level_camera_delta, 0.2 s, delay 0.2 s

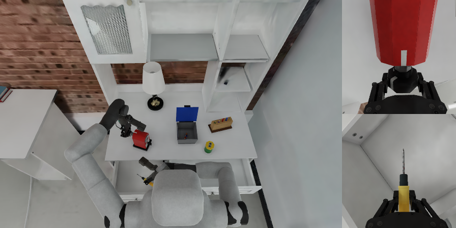R -146 1251 342, -46 89 6, 57 24 78, 20. L -276 1087 603, -2 100 0, -32 0 -95, 50. Camera 1195, 1 82 57, 100 -1 0

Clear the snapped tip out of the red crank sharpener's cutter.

R500500500500500500480 L519498494501500500459
